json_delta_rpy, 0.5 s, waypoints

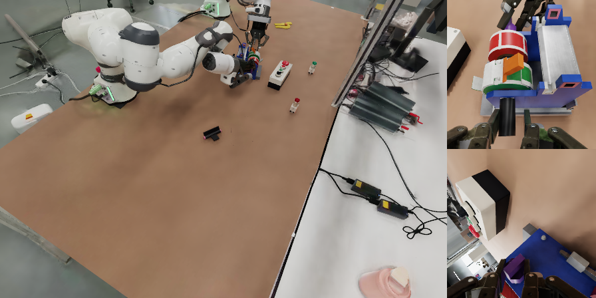R 508 -83 85, 28 82 -49, -66 -21 -72, 26. L 453 68 92, 15 -54 -83, -96 -28 1, 33. Camera 859 -1163 863, -24 55 -80, 88 47 6

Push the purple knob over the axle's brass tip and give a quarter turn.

{"right": {"position": {"x": -0.7, "y": -0.4, "z": -0.7}, "rotation": {"roll": 0.0, "pitch": -2.1, "yaw": 1.6}, "grip": 0.00}, "left": {"position": {"x": -31.3, "y": 48.4, "z": 72.9}, "rotation": {"roll": 7.2, "pitch": -3.5, "yaw": 3.8}, "grip": 0.36}}
